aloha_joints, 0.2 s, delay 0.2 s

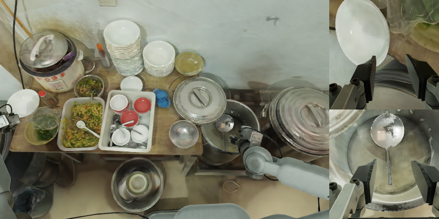R joints -106 -20 63 139 141 -1 64, 412 -266 103, 53 -11 -84, -21 -98 0, 44. L joints 0 -11 18 -51 10 -11 65, 510 792 151, 51 20 -84, -78 -31 -55, 34. Camera 103 88 1095, 42 -1 -91, -3 -100 0
[0.001, -0.193, 0.307, -0.886, 0.168, -0.194, 1.138, 0.34, -1.858, -0.344, 1.099, 2.419, 2.461, -0.025, 1.117, 0.44]

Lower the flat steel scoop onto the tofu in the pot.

[0.001, -0.193, 0.307, -0.886, 0.168, -0.194, 1.138, 0.34, -1.857, -0.344, 1.100, 2.423, 2.462, -0.025, 1.120, 0.45]
